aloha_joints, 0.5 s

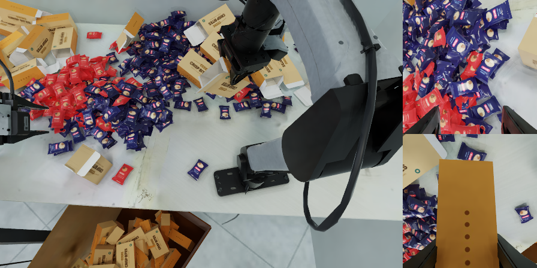R joints 1 73 79 -92 -10 79, 198 -365 216, 7 18 -98, -97 -21 -11, 41. L joints -60 76 58 -29 5 47, 175 70 177, 27 -63 -73, -88 16 -45, 51. Camera -122 -235 599, 43 -8 -90, -18 -98 0
[-1.046, 1.331, 1.019, -0.512, 0.085, 0.820, 0.52, 0.019, 1.272, 1.379, -1.597, -0.179, 1.378, 0.41]

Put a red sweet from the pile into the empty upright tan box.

[-0.932, 1.556, 1.323, -0.777, 0.193, 1.202, 0.51, 0.195, 1.306, 1.322, -1.574, -0.426, 1.324, 0.40]
